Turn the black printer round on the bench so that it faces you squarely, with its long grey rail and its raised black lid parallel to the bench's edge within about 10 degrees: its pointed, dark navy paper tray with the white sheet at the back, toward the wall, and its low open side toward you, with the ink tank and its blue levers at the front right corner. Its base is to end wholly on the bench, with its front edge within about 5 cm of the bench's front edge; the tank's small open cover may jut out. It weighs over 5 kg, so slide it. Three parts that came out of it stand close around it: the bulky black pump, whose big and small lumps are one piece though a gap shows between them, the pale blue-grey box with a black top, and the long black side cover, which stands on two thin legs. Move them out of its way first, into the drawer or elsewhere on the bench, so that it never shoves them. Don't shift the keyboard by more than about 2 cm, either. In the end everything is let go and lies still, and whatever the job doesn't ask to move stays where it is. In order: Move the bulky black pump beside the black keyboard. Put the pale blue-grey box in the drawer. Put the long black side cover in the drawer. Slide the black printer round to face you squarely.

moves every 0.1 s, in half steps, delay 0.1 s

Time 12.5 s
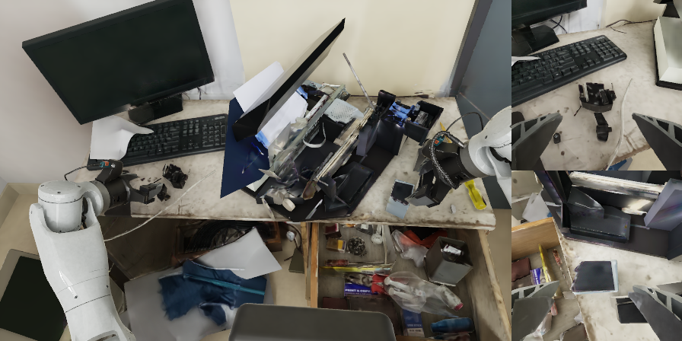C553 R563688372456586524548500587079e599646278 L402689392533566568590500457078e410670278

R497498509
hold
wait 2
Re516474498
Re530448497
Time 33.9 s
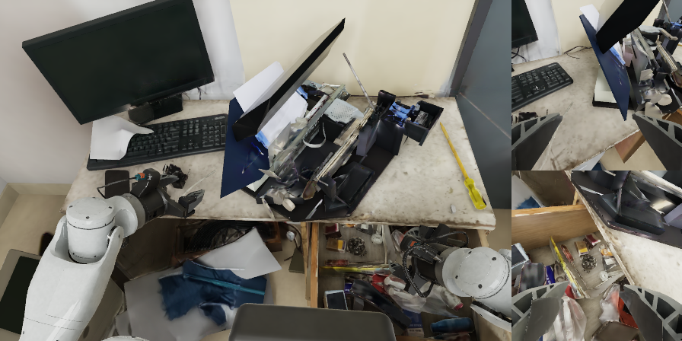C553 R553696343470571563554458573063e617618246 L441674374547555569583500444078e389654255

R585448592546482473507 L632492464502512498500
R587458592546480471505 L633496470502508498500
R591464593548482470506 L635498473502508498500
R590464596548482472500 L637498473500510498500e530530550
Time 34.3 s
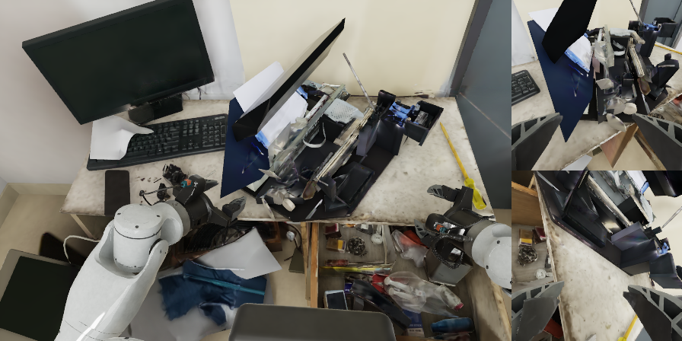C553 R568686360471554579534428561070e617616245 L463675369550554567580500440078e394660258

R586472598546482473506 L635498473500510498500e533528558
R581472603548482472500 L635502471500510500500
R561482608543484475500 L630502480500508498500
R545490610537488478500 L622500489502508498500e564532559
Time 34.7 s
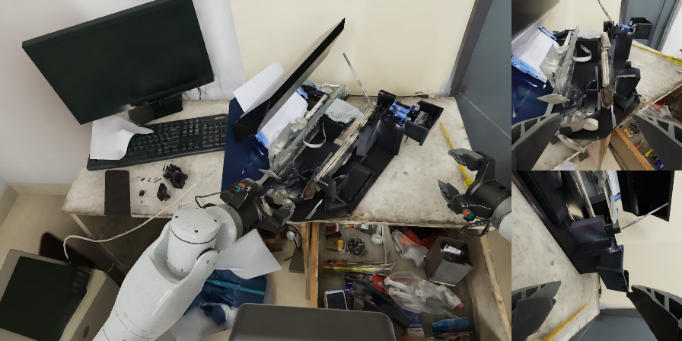C553 R585680383466528590506405532076e614627254 L492676364553555564577500436078e405669270

R521494598530490485500 L595506510e542512564
R511498583521494491500 L573512525
R503500560513496494500 L547510529
R501502544510498497500 L530506524
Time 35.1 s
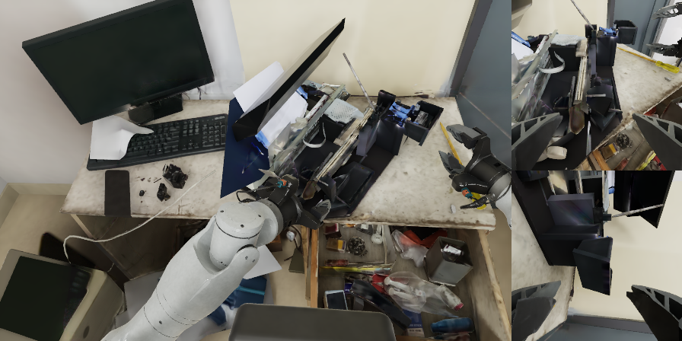C553 R587680399462516591496401515076e609638266 L508678367555554563576500435078e413672279

R501502522 L512500514e494486529
R501500508 L505498505e487486522
hold
hold
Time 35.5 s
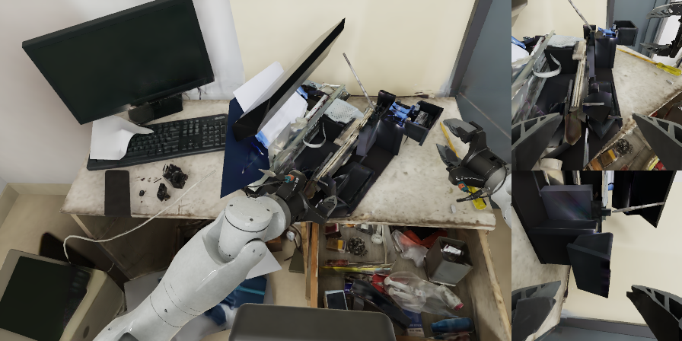C553 R587680402461514591495401513076e606640270 L509679369555554563576500435078e414671283

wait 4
R492506515 L512510510
R484512531 L521520521
R477514538 L530528526e506486538
R482512539 L533530529e507482543
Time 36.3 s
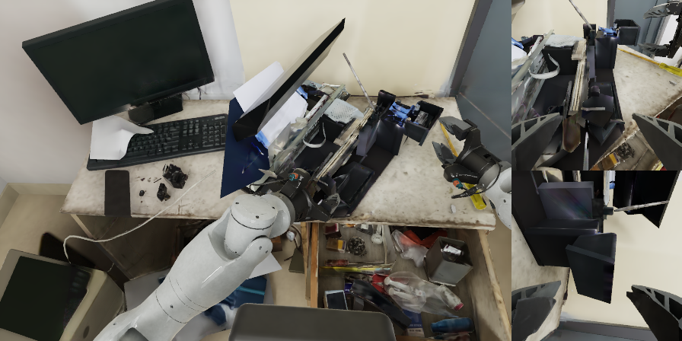C553 R585682407461514591495401513076e603642274 L513682372555554564576499435078e416670286

R484508539 L527530532501502504494
R484506539 L527526530500502502494
R485504533 L524520523500502500488
R488504528 L519516517498500500490
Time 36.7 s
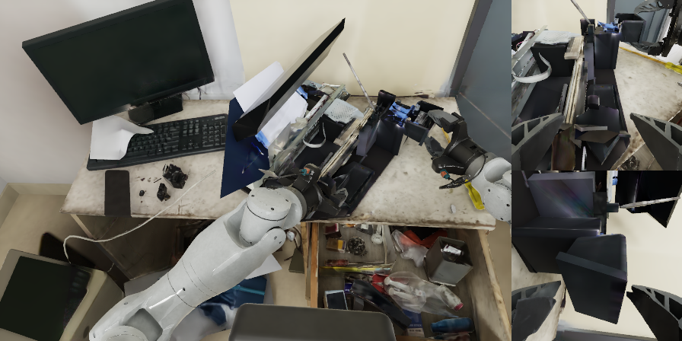C553 R581683415461514591495401513076e599644281 L518687379555554563575501434069e418668293

R495504517500500498460 L512508510498500500484e501488520
R497502509500500498460 L507504505500500500488e493486517
R501500504500500500465 L501502504502500502494
R500500502500500500478
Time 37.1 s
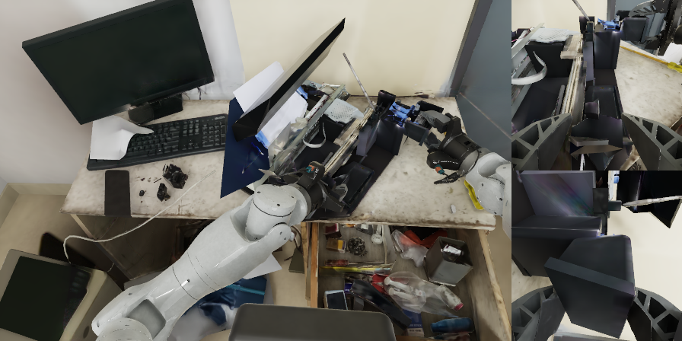C553 R580684417461514591494401513050e596645284 L520689380555555563575500434053e419667296

R500502502500500500478
R500502500500500500478
R500500500
hold
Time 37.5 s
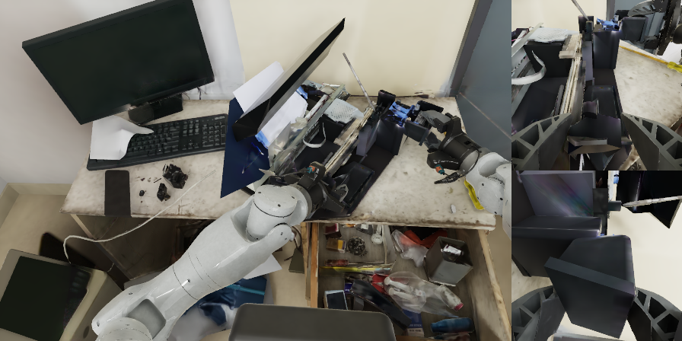C553 R580684417461514591494401513050e597645284 L520688380555555563575500434053e418666296

R503500491 L492500501500502500500
R503500481500504500490 L486500502498504500500
R505500469 L484500500498508500500
R506500461500504500490 L482496501498508500500
R507500452500506500490 L480498499498510502500
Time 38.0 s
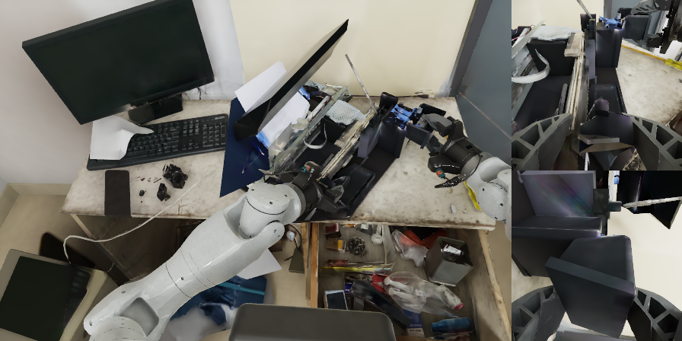C553 R581683413463514592494401513050e600644280 L517689380558556560572499431053e415664296

R506500445500506500490 L474496502500510502500e462464514
R504500445500506500490 L473496506501510504500e462460516
R504502447500506500490 L471496510501510506500
R504502447498508500490 L474496512501510504500
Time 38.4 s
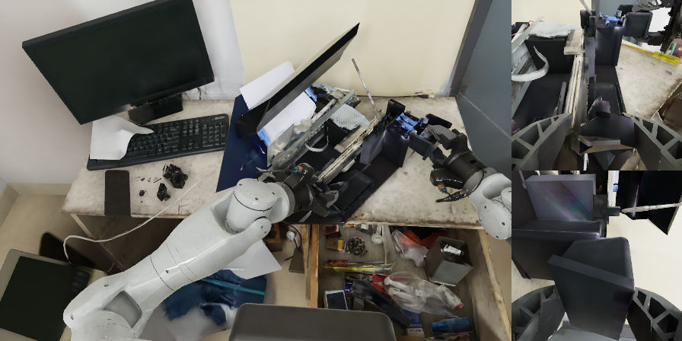C553 R581683402468514594495401513050e606642269 L515689377564558551564498423054e408658298

R502502447498508500490 L470496517501508504500
R498502450500506500490 L469496521503508506500
R499504452500506500490 L469496523503508506500
R497504452500508500490 L469496525503508506500
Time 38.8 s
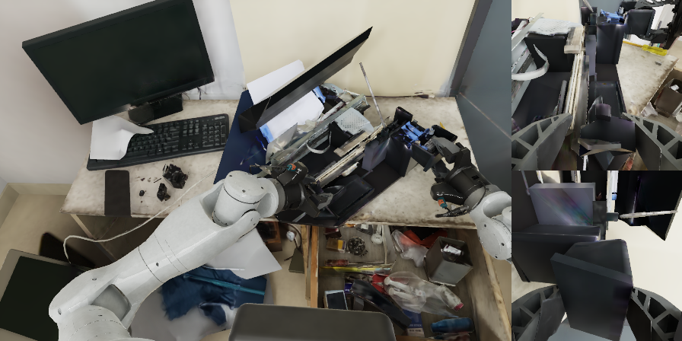C553 R580683393473513595496401513050e610639261 L512690376567560543555497417054e405653300

R495504452498508500490 L470496527503508506500
R493504455498506500490 L470496529503506506495
R491506455498506500490 L468496529503506506495
R489506455498508498490 L468496531503508504500e488468516
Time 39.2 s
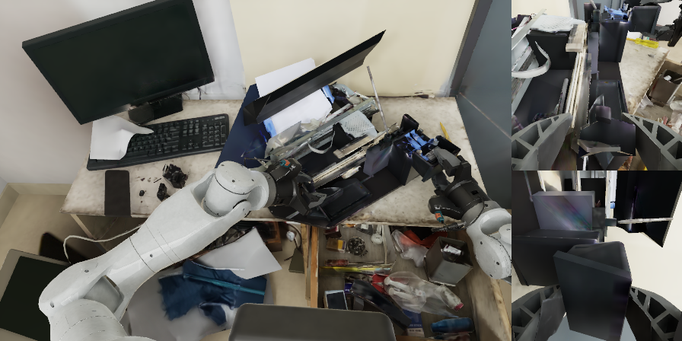C553 R578683384478513597497401513050e612635256 L509690377570562536547498412053e402649302

R489506455498508498490 L469496533503508504500e491468518
R485508458498506500490 L469496535503506506500
R486508460498506500490 L469496535503506506500
R484508460498508500490 L471496535503508506500
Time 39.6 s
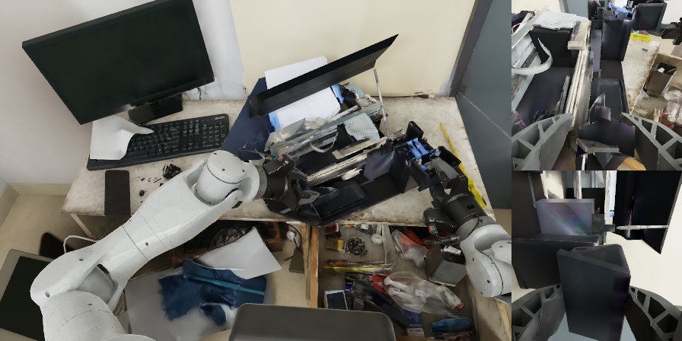C553 R575682378483513598498401513049e613633253 L506690378572563529540497408052e402645305

R482508460498508498490 L471494537505508505500
R480508463498506498490 L472494541505506505500
R478510463498506500490 L474494538503508506500
R476510465498508500490 L475494538503508506500
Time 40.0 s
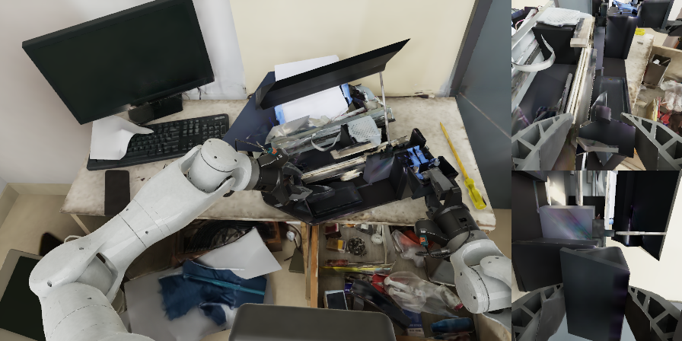C553 R571682371489513599498401513049e614633251 L502690381572566521529498404052e403641309

R474510465498506500490 L476494540503508504500
R472510466498506500490 L478494542505508503500
R471510466496506501490 L478494542505506505500
R469510468496506501490 L478492542503506506500
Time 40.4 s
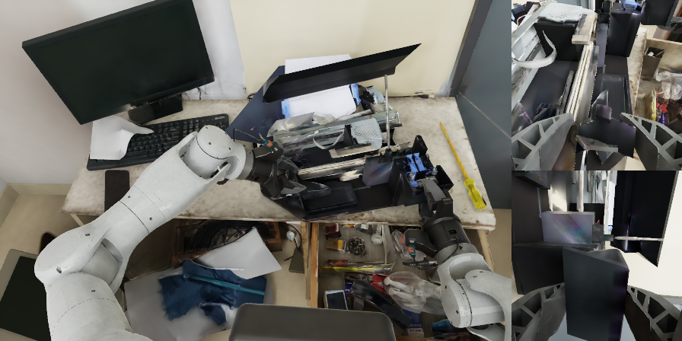C553 R566682365495513599499401513049e613634250 L500691385572568514520498402052e405638312

R500500500500500500490 L500500500500500500500
R500500500500500500490 L500500500500500500500
R504500501
hold
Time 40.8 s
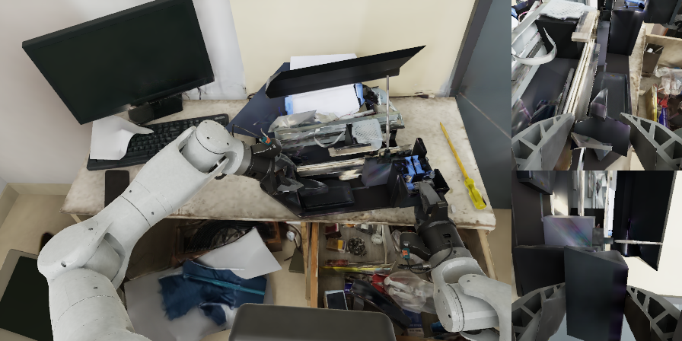C553 R565682365495513599499401513049e613634250 L499691387572568512519498402050e406637314

hold
hold
R499500496 L501500504
R495500493 L497500509500504500500
R488500486500504500490 L492500515500506502500
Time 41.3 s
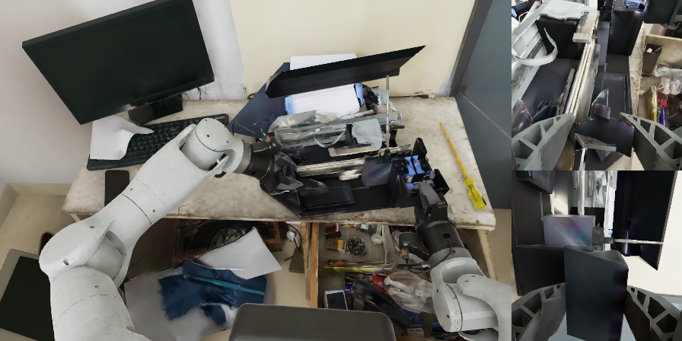C553 R565682365496513599499401513049e613635250 L499691386572568510516497401050e408637315

R481500481500506500490 L489498522501506504500
R475500482 L484498531503504504500
R471500482500502500490 L483496535503504504500
R471500482 L485496533503504504500
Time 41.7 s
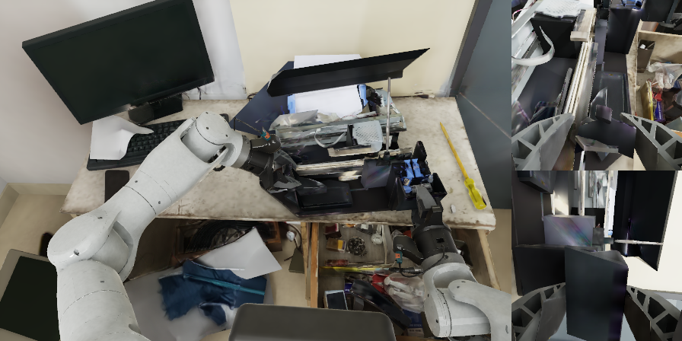C553 R562682362501513599499401513049e612637250 L498691388572570503509496400052e411635318

R469500484500502502490 L485494533504502501500
R471500484500504502490 L487494532504502501500
R469500484 L486494530503504504500
R474500488500500500490 L488494528
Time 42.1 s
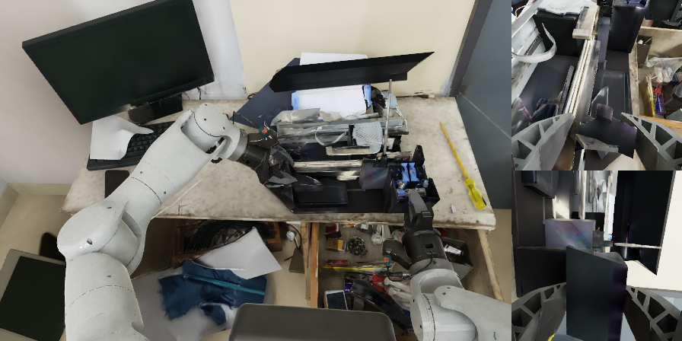C553 R558682360504513599499401513049e610641251 L496692391570571499503496400052e415633320

R478500489 L490492526504500501500
R485500492 L495492519
R489500496e495510493 L496492517
R493500495e495510493 L498492514
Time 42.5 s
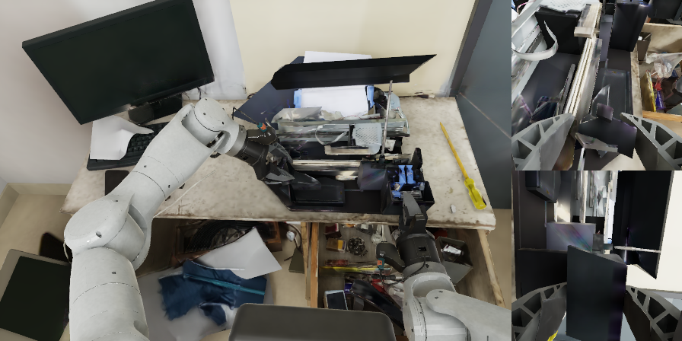C553 R556682359504513599499401513049e610642251 L495692393570572499502496400052e418632322

R495500495 L498492512
R495500497 L498492512
R495500497 L500492512
R495500497 L500492512
